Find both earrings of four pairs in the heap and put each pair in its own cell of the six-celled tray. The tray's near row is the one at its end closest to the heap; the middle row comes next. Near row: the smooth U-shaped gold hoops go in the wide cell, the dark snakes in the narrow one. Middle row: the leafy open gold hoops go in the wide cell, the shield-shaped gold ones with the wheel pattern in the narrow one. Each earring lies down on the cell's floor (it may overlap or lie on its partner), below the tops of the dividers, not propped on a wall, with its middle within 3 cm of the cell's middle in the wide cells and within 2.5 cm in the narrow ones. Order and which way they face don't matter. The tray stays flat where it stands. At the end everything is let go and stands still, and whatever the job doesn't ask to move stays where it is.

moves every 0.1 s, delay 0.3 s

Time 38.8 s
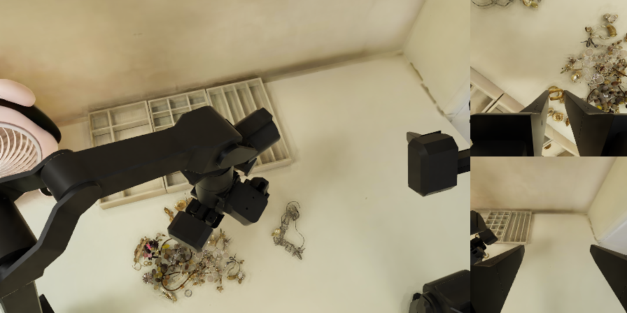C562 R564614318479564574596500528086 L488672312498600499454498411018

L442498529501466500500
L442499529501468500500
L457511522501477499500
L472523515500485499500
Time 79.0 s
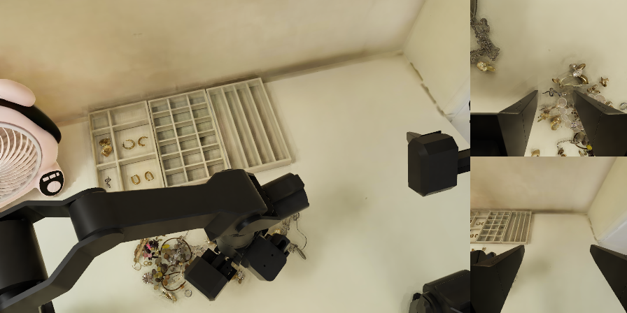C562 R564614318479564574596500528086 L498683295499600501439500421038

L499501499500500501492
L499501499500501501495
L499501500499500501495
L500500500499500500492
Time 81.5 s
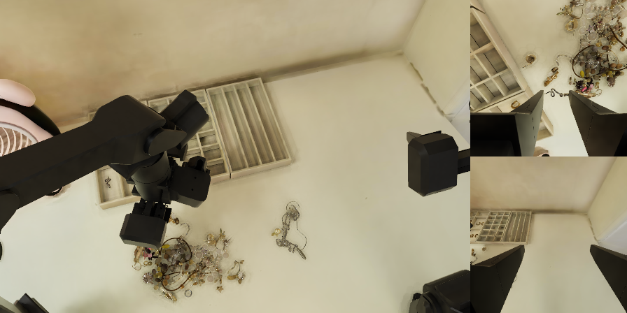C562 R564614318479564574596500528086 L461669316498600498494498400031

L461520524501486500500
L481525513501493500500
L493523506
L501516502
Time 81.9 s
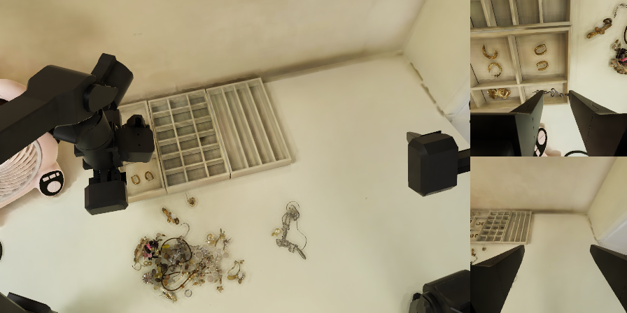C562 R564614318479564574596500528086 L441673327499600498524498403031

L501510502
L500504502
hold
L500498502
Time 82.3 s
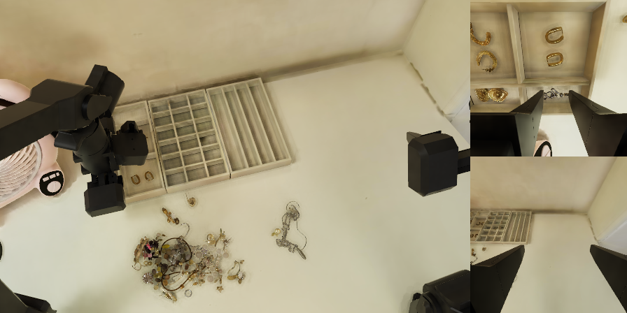C562 R564614318479564574596500528086 L440680328498600498526499403031

L500498502
L500499502
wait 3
L500499500500500500514
L500500500500500500506
L500494500
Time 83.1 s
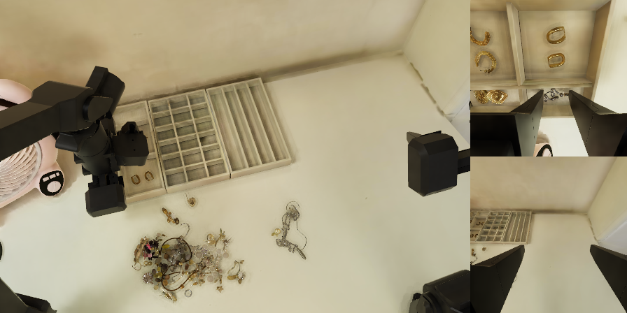C562 R564614318479564574596500528086 L440681329499600499526499403031

L500488499500500500495
L501478499500500500506
L501472498
L503463497500500500514
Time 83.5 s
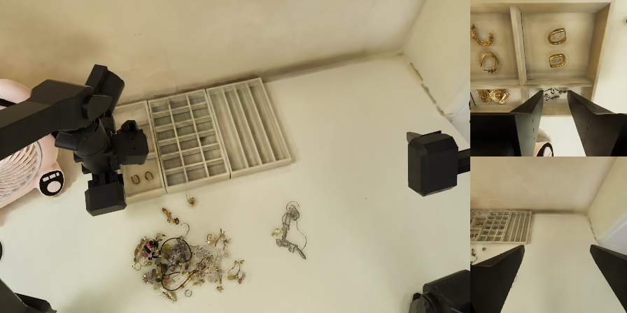C562 R564614318479564574596500528086 L440678329499600499526500403038

L503459496500500500514
L502467497500501500505
L501479497
L501492498
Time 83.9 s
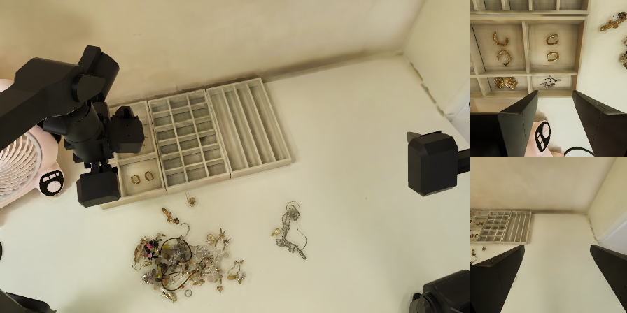C562 R564614318479564574596500528086 L440664328498600499526499404053

L501497500
hold
hold
hold
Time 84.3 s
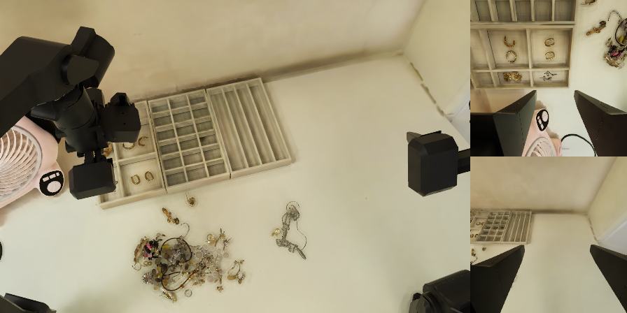C562 R564614318479564574596500528086 L441659328498600499526499403049

hold
hold
hold
hold
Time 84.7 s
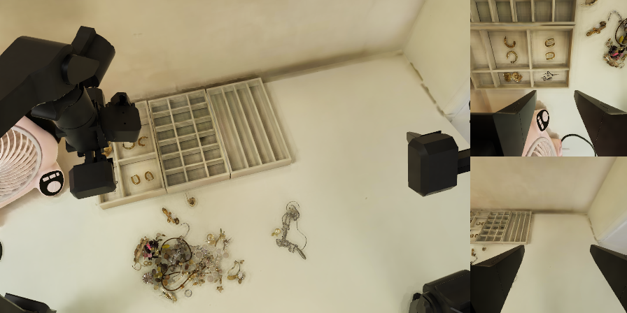C562 R564614318479564574596500528086 L441659328498600499526499403049

hold
hold
hold
hold
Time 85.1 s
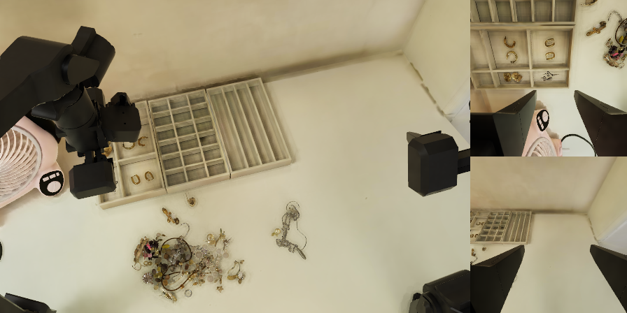C562 R564614318479564574596500528086 L441659328498600499526499403049

hold
hold
hold
hold
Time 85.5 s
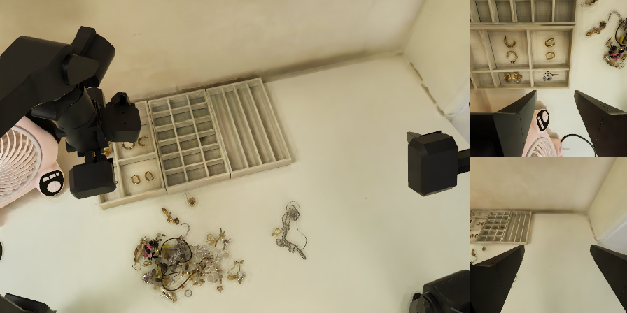C562 R564614318479564574596500528086 L441659328498600499526499403049

done
